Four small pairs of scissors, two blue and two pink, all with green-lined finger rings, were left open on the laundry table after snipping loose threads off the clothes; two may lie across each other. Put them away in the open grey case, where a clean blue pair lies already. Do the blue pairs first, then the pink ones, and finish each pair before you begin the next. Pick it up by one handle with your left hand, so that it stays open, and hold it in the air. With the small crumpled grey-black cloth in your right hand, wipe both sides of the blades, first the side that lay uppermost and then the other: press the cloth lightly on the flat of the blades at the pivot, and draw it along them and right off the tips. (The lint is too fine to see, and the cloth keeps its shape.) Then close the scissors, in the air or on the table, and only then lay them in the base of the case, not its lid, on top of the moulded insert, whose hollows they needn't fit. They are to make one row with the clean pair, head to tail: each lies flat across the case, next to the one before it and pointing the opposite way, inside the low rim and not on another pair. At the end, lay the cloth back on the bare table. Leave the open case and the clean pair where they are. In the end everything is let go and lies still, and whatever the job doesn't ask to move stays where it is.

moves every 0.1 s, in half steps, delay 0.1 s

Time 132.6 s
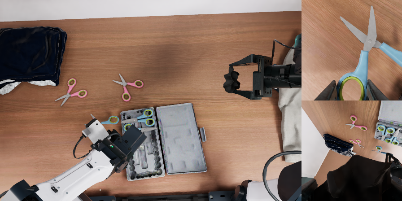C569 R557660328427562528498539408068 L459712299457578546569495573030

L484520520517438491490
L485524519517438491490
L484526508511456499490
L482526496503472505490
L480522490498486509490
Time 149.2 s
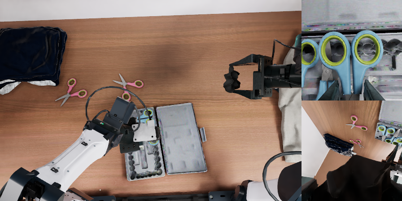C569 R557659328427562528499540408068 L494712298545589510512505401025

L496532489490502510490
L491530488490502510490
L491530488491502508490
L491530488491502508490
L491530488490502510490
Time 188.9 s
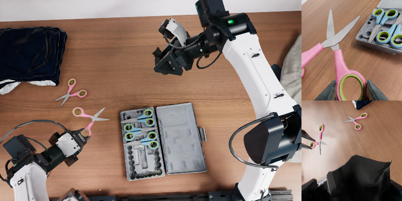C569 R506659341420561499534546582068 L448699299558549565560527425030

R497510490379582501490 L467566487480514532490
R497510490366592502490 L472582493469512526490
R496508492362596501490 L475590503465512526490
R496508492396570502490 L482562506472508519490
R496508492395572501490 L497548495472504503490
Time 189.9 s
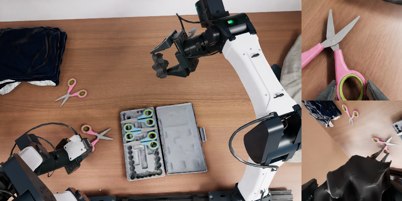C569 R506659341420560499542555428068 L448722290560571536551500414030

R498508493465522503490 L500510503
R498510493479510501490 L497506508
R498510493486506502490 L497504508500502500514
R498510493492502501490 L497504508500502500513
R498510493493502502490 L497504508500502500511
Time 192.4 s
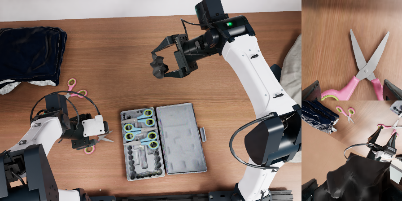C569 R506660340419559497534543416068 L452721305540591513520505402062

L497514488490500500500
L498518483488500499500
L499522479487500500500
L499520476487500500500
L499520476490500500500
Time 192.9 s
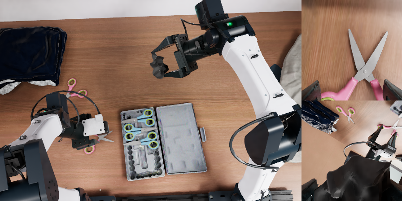C569 R506660340419559497534543416068 L452722304541591510520502402062

L497520478490498500500
L499520476490500500500
L499520476490500500500
L499520476490500500500
L499520476490500500500
L499520476490500500500
L498500493499500502500
L497482510509500502500
L496474515513500503500
L494468518516498505500
L493472515515498504500
L495482509509498502500
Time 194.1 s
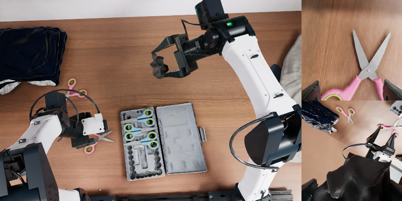C569 R506660340419559497534543416068 L452719306540591515520507402062

L496490505
L498490503
L498490503
L498490503
L498492503
L499494502
hold
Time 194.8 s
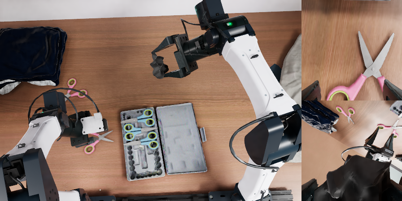C569 R506660340419559497534543416068 L451718307539590517521509403062

hold
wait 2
L500510487496510502500
L500520477493516502500
L501522476492520504500
L501530473488516503500
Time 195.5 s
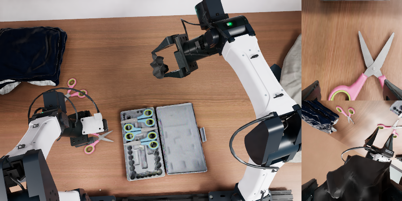C569 R506660340419559497534543416068 L451718306539591516517510402062

L500532474484510500500
L500528477486508499500
L502526478487506497500
L502524481488506499500
L503526480487504497500
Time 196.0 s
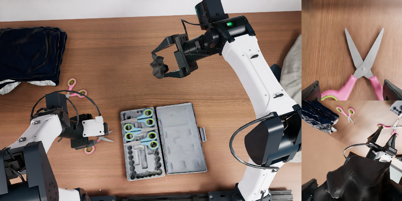C569 R506660340419559497534543416068 L452721304540591509514504401062

L503526480486504499500
L503524480487504497500
L503524480488504499500
L503524480490504500500
L503524480488504499500
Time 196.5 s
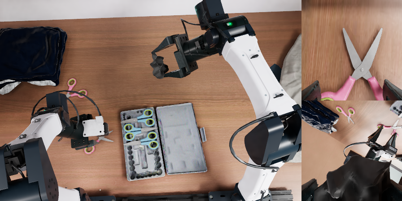C569 R506660340419559497534543416068 L452722304540591508514503401062

L503524477488504499500
L503524477488504499500
L503524477488504499500
L503524477488504499500
L503524477488504499500
L501502493499502502500
L497482510509500502500
L496474515513500503500
L496470515515500504500
L498484509509500502500
L499494502
hold
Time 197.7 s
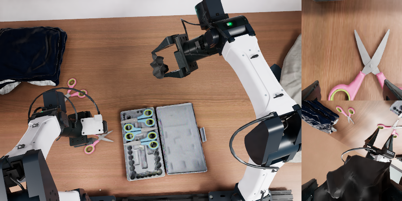C569 R506660340419559497534543416068 L451717306539591515514511402062

hold
L504512488493502499512
L509520479490504500512
L509524476488504499506
L509530472484504498500
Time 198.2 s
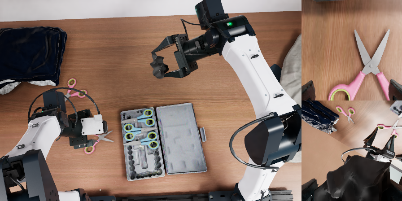C569 R506660340419559497534543416068 L451717306539591515514511402074

L509536469481504498500
L509534469484504498500
L508532471484504498500
L509532469484504498500
L509536469481504498500
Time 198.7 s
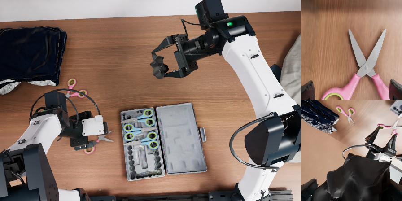C569 R506660340419559497534543416068 L452720305540591511514505401074

L510534467481504498500
L508528471484504498500
L507522475488504499500
L506520479490504500500
L506518479490504500500
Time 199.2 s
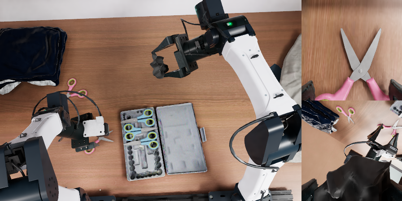C569 R506660340419559497534543416068 L452722303541591507514502401074

L505518478490504500500
L506518479493504499500
L504514482493502499500
L504510485494502501500
L501506493
L501506493
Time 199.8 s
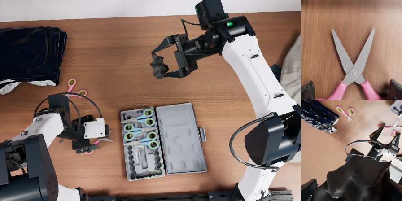C569 R506660340419559497534543416068 L453724302541591504513499401074

L501506493497502500481
L501506493497502500481
L501506493497502500486
L501504493497502500494
L499504494499502502491
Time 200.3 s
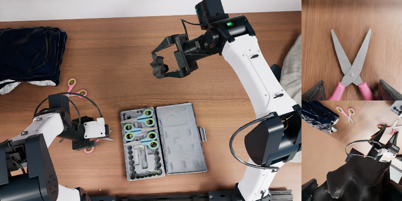C569 R506660340419559497534543416068 L453724302541591505513499401052

L499504494499502502494
L499504494499500502492
L499502494499500502494
L499502494499500502491
L499502494499500502493
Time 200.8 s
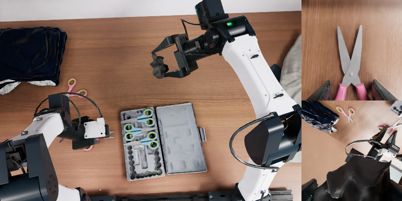C569 R506660340419559497534543416068 L453724302541591505512500401039

L499502494499500502491
L499500494499500502494
L499500494499500502491
L499500494499500502494
L499500494499500502474
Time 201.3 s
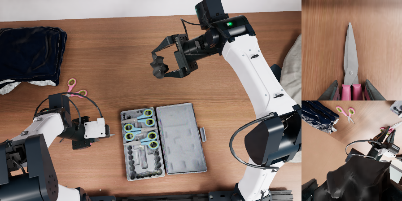C569 R506660340419559497534543416068 L453724302541591505512500401026

L498500496499500502474
L498500496499500502476
L498500496499500502476
L498500496499500502476
L498500496
L498500496
L498500496
hold
L498500496
L498500496
L498500496
L498500496
L501500496
hold
L497476510512500501490
L494452523523500506490
L502430532532500505490
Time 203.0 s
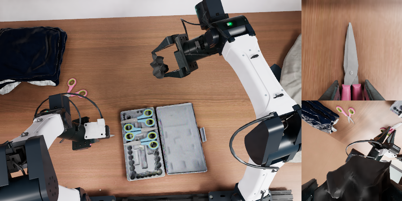C569 R506660340419559497534543416068 L452723301539592505512501401025

L511416544538500504490
L539416521524498499490
L563420501514496496490
L577434492506494492490
L579448491505490491490
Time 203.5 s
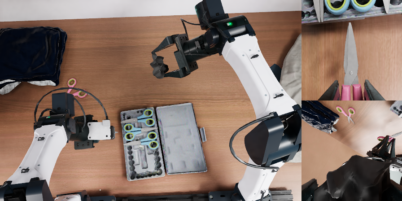C569 R506660340419559497534543416068 L461709301536592516506515401025

L571462487500488490490
L573472481499486489490
L576478481496486489490
L573480481496486489490
L576484488499486489490
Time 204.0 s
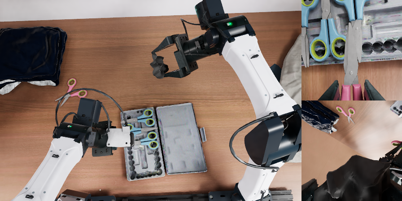C569 R506660340419559497534543416068 L476707293537592511506510401025

L580488492500486487490
L571488495499486489490
L561494497497484488490
L554500499497486488490
L548504497496488489490
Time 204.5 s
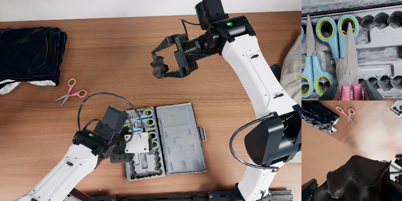C569 R506660340419559497534543416068 L488708290540591511507509401025

L538502500495490491490
L529502502496490492490
L525504504497492490490
L520504503499494492490
L519502505500496490490
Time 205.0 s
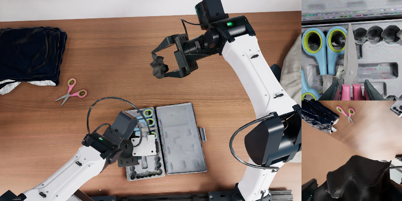C569 R506660340419559497534543416068 L492712287540591509511505401025

L521502506500496490490
L521502506500496490490
L520500503499498489490
L518494506500498490490
L519490508500498490490
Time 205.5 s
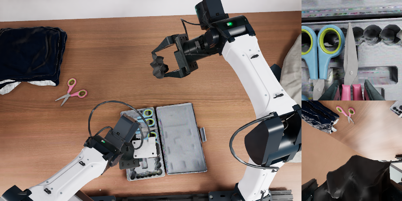C569 R506660340419559497534543416068 L492715286540591509512504401025

L521486512501498488490
L520486510500498490490
L520486510500500490490
L520486510503500490490
L520484510503500490490
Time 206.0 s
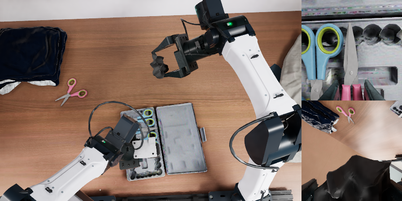C569 R506660340419559497534543416068 L493715286540591509513504401025

L515486507501500493490
L512488504499500494490
L509488507
L508488509
L507492508
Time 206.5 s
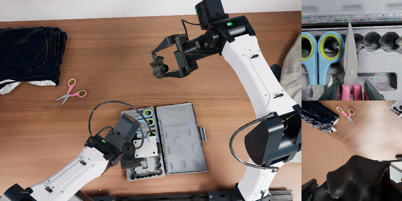C569 R506660340419559497534543416068 L494714287543590509513503401025

L502496504
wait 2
L500502500
L500506500498500503490
L498512499
L498516496493500505490
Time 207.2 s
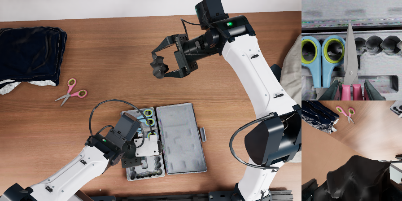C569 R506660340419559497534543416068 L495714287544590509513503401025

L495518493493500505490
L495518493493500505490
L495514493495500503490
L495514493495500503490
L497510495
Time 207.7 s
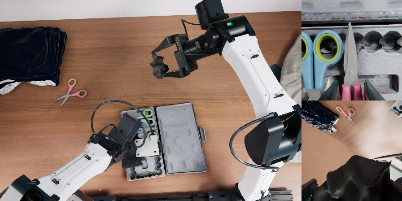C569 R506660340419559497534543416068 L494717286541591505513500401025

L497508498
L498504499
L498504499
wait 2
L500500500
L502496501
L502496501501500498514
L500498500501500498509
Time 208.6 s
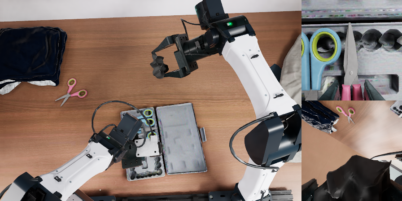C569 R506660340419559497534543416068 L494717286540591504513498401026

L498498499500500500506
hold
hold
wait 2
L505476509511500493500
L512452517520500488500
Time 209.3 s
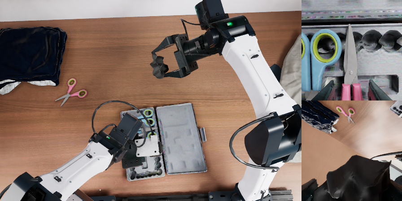C569 R506660340419559497534543416068 L494717286541591505513499401034

L515422522532500479500
L514408524534500476500
L511406519534500476500
L509412512533500478500
L503444505495464473500
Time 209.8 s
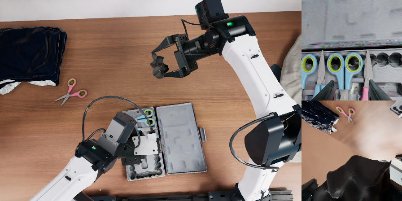C569 R506660340419559497534543416068 L498698291556579526515521403034

L502476501455428467500
L498502499421400461500
L498506499409384457500
L498504499405378453500
L498506499400374452500
